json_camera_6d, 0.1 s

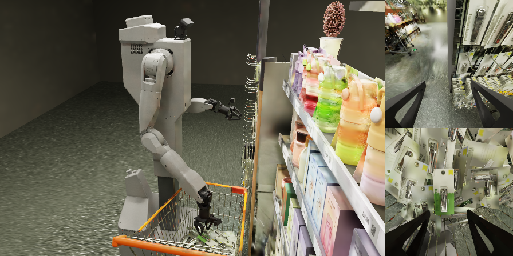R 65 580 1902, 0 97 25, -62 19 -76, 71. L 327 -79 2337, 92 39 -9, -23 33 -92, 89. Base. Camera 1764, 0 -94 -34
{"right": {"position": [0.065, 0.580, 1.902], "rotation": [0.781, 0.158, -0.604, -0.625, 0.191, -0.757], "gripper": 0.071}, "left": {"position": [0.327, -0.079, 2.337], "rotation": [0.325, -0.862, -0.388, -0.228, 0.327, -0.917], "gripper": 0.089}, "base": [0.000, 0.000, 0.000]}

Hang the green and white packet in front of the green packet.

{"right": {"position": [0.059, 0.586, 1.908], "rotation": [0.782, 0.176, -0.598, -0.623, 0.189, -0.759], "gripper": 0.072}, "left": {"position": [0.327, -0.079, 2.337], "rotation": [0.324, -0.863, -0.388, -0.229, 0.326, -0.917], "gripper": 0.089}, "base": [0.000, 0.000, 0.000]}
